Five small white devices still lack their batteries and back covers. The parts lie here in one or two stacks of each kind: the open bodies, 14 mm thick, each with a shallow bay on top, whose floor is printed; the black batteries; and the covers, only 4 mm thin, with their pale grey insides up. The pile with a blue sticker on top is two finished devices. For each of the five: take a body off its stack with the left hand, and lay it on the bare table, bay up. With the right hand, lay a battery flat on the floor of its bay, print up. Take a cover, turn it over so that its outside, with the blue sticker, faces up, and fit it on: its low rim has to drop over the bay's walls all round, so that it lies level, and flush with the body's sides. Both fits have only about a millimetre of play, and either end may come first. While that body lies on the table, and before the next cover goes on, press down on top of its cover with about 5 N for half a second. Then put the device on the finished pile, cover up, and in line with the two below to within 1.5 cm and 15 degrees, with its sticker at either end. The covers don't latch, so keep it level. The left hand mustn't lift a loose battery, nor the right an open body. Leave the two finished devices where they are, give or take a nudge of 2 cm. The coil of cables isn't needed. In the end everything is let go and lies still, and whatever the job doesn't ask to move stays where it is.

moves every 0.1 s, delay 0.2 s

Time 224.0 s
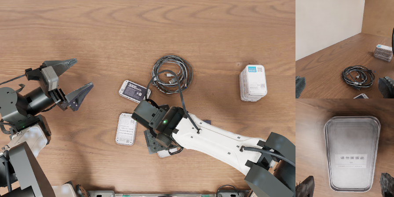C571 R510715291495600503597504525071 L456667329582500557557499418075

R497498502
R497498502
R497498502
R498498502
R498498501
R498498501
R498499501
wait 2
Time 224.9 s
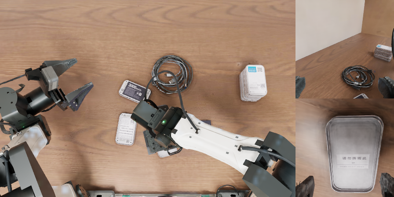C571 R509714291495600503597504525071 L456667329582500557557499418075

hold
hold
R499506498499499499511
R497512495499499498511
R499515495498499497505
R503514495497500496500
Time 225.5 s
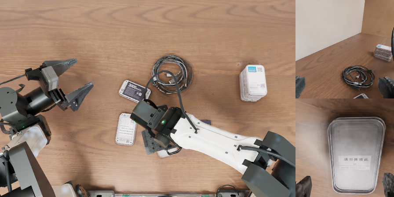C571 R508716291495600502597504526081 L456667329582500557557499418075

R505511497498501496500
R505508498498501497500
R504505498
R503504499
R503503499
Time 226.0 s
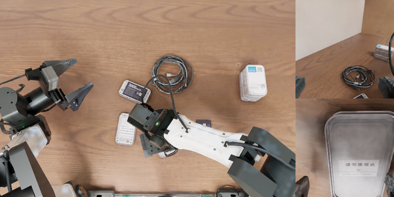C571 R509720289499600500597501526081 L456667329582500557557499418075

R503502499
R503502499
R503502499
R503502499
R503502499
R503502499
R503502499
R503502499
R503501499
R503501499
R503501499
R502501498
R502501499
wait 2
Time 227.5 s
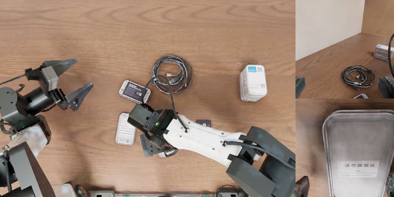C571 R509721289499600499597501526081 L456667329582500557557499418075

hold
R500500499500499499491
R500500500500499499491
hold
hold
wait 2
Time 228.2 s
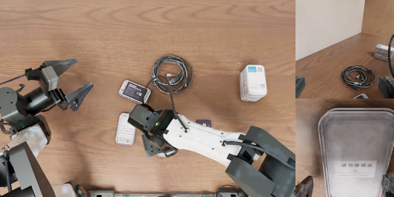C571 R509721289500600499597501526073 L456667329582500557557499418075

R499499501500500500489
R499499501500500501489
R498499501500500501494
hold
hold
hold
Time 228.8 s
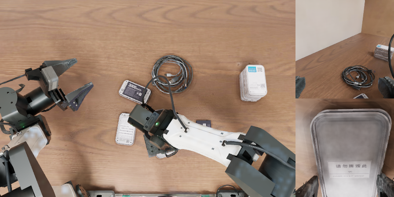C571 R509721289500600499597500526062 L456667329582500557557499418075

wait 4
R499499500500500500492
R499499500500500500492
R499500500500500500495
R499500500500500500495
R500500500500500500495
R498492502502500503505
R496485503503500505500
R494477504505500507500
R491469505507500510500
R508467507506500509500
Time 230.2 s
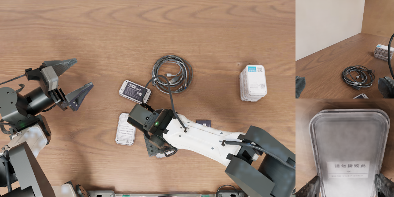C571 R509720289499600500597501526059 L456667329582500557557499418075

R528471507504500506500
R541480505502500502500
R547489503
R531496500
R517498498500497500500
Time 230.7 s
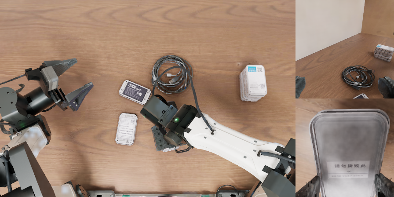C571 R516710293491599505597507524059 L456667329582500557557499418075

R508499496500497501500
R506499495
R507499496
R506498496
R504498498
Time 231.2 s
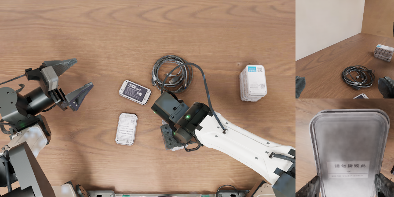C571 R520710293491600504596507526059 L456667329582500557557499418075

R502499499
R502501499
hold
hold
hold
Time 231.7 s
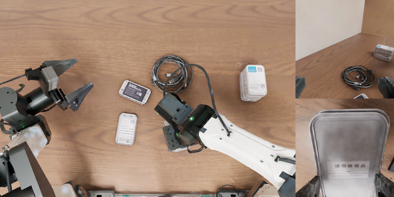C571 R521709292491599504596508526059 L456667329582500557557499418075

hold
R497508501499500498500
R495517501499500496500
R493525501498500494500
R495530500496501492500
R497526497496501492500
R499521498497501493500
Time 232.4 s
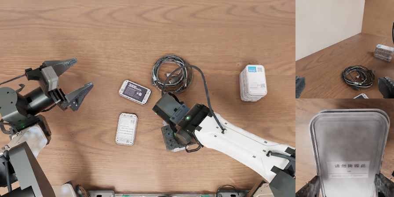C571 R520715292494600502596506526059 L456667329582500557557499418075

R499514500499501495500
R499511501499501496500
R498509501500501497500
R498508501500501497500
R498507501500501497514
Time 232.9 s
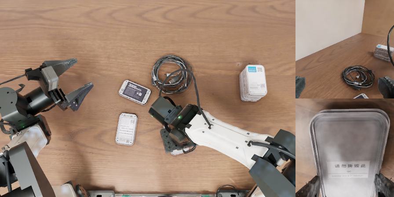C571 R521719291498600498597503526059 L456667329582500557557499418075

R499507501500501497510
R499506501500501497505
R498506501500501497500
R498504502
R497501503
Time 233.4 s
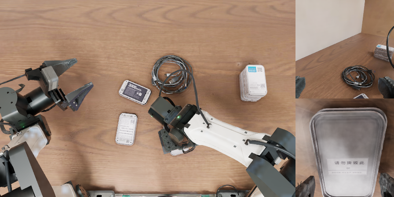C571 R521721291500600497597501525069 L456667329582500557557499418075

R497499504
R498498503
hold
hold
hold
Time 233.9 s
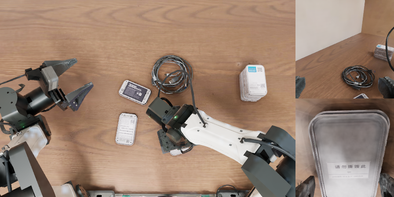C571 R520721292501600498597500525069 L456667329582500557557499418075

hold
R500500500500500501507
R500500499499500503507
R501501499499500504500
R503502497498500505500
R504502495497499504500
R506502494497499502500
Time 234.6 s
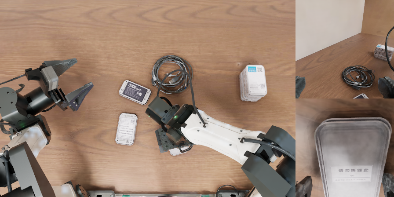C571 R519721293498600500597502525076 L456667329582500557557499418075

R505500494497499502500
R505500494497499502500
R505500494498499502500
R503499496
R502499497
